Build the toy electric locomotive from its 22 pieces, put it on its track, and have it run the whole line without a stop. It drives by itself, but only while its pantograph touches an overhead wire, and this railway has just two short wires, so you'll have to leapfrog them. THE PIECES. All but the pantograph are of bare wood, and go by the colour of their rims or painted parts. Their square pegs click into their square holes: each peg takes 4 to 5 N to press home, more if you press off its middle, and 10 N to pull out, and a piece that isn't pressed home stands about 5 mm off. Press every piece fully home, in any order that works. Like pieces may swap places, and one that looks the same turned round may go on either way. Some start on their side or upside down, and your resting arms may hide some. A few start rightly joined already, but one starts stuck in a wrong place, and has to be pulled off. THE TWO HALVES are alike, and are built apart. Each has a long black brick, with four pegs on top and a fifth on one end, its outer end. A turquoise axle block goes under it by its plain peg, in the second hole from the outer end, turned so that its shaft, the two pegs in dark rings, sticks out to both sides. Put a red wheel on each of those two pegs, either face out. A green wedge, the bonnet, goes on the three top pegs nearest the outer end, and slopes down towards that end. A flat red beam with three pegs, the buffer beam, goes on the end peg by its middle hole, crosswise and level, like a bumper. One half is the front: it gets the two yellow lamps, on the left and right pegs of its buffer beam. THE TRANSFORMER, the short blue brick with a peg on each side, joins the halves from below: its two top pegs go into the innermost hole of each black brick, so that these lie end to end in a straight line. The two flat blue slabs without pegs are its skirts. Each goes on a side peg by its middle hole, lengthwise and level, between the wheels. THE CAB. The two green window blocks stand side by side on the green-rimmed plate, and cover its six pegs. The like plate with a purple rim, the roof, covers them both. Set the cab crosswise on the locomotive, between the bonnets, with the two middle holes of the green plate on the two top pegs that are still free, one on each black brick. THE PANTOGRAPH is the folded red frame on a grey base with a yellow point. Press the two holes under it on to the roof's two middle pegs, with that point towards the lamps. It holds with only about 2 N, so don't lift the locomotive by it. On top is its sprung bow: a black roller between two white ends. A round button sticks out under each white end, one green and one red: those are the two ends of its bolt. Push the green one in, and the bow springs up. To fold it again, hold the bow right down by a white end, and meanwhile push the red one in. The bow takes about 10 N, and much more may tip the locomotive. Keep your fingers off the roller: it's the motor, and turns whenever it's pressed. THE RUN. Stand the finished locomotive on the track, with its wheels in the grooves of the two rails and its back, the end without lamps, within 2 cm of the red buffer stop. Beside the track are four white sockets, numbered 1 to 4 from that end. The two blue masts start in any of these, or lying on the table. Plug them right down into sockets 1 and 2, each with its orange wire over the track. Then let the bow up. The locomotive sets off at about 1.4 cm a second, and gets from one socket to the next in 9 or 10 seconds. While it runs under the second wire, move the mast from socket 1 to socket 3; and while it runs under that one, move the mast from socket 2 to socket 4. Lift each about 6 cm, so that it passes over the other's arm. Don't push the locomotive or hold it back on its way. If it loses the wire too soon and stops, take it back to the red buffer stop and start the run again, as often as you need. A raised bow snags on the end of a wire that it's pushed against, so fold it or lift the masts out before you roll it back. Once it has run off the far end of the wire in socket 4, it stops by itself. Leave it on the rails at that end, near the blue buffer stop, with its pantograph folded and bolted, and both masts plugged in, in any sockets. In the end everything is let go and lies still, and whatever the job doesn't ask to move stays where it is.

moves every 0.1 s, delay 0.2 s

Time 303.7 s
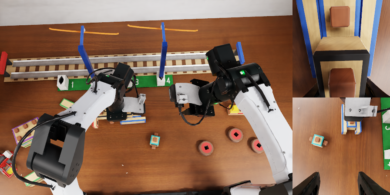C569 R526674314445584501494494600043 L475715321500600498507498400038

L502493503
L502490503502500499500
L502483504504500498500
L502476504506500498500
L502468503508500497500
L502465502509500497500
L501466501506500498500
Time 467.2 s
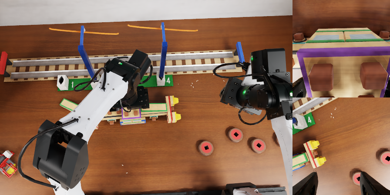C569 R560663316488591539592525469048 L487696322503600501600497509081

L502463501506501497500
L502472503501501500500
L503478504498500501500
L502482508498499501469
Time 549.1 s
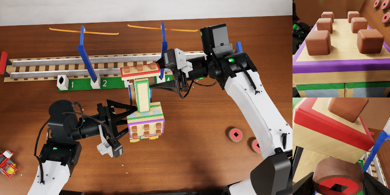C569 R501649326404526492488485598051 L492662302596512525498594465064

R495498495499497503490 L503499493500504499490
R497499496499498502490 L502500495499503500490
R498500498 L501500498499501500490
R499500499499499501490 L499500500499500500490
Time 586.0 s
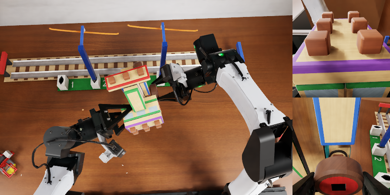C569 R506670325410541484480496598051 L491653303592488537511599505063

R499497498
R499497498
R498497498
R498497498
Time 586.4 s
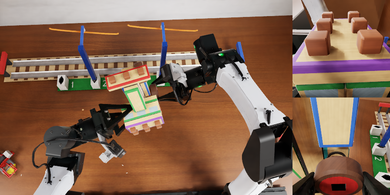C569 R506670325410541484480496598051 L491653303592488537511599504063

R499497498
R499497498
R499497498
R497497497
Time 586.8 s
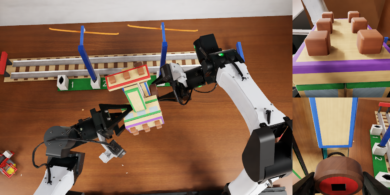C569 R506670325410541484481497598051 L491653303592488536511599503063

R496497496499499500490
R494497494
R493497493500497501490
R493497493
R493497493
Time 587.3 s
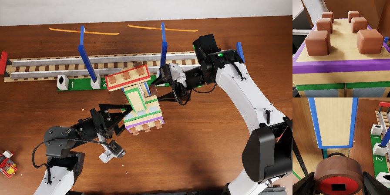C569 R505670324411541483480497598051 L491653303592488536511599504063

R494497494
R494496494
R495495495
R496495496
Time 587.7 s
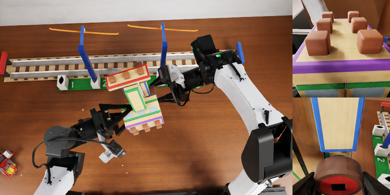C569 R504671324411541482479498598051 L491653303592488537511599503063

R497495496
R497495496
R497495496
R497495496
R497495496
R498495497
R498495497
R498495497
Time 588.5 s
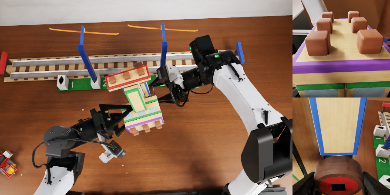C569 R503671323411541482479498598051 L491653303592488536511599503063

R498495497
R498495497
R494495495499497502490 L502499498501502500490
R490496492498495504490 L504498495501504500490
R485494489497493506490 L507497490501507501490
R479494486497491508490 L511496486502509501490
R479493486497491508490 L511495485502510501490
R478491486498491508490 L512494484502510501490
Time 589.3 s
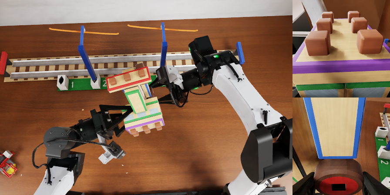C569 R503670322411540480478500597051 L491653302593488534511599504064

R476489484498491506490 L513493482503512502490
R474488482498490505490 L514492481503513502490
R477489485499493505490 L512494485503510501490
R482490489500497506490 L509495490502507501490
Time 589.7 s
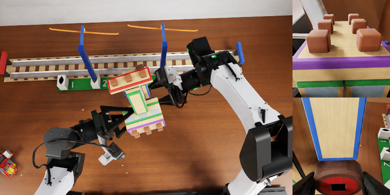C569 R502671321411540478476501597051 L492653301594488532511599504064

R481490486498496509490 L511495489502509501490
R480490480494495510490 L513494484501512501490
R483490484492493510490 L512495487500510501490
R486491488492493510490 L510495491500507500490
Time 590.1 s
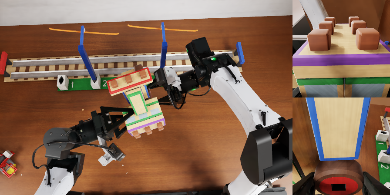C569 R501671321410538480476496597051 L492653300594488532511599505063

R482489488493490510490 L511494488501509500490
R478486488495487510490 L512493487502510500490
R480486492499489507490 L510494490502508500490
R483489495504491504490 L508496495501505500490
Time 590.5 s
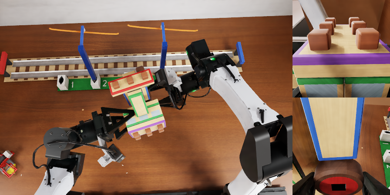C569 R501671320410536476475503597051 L492653299595489530511599504064

R481490491505493503490 L510496492500507501490
R478490488504494502490 L512496489500509501490
R482491489502496505490 L510496492501507501490
R487490490499498507490 L508496493501506501490
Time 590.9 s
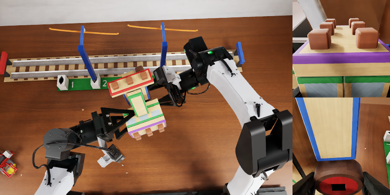C569 R501671320411537473472503596051 L492652299595488530511599505064

R491492492498499505490 L506498496500504501490
R494493495497500503490 L504498499500502500490
R496492497498500502490 L503498501500501500490
R496492497 L502498501
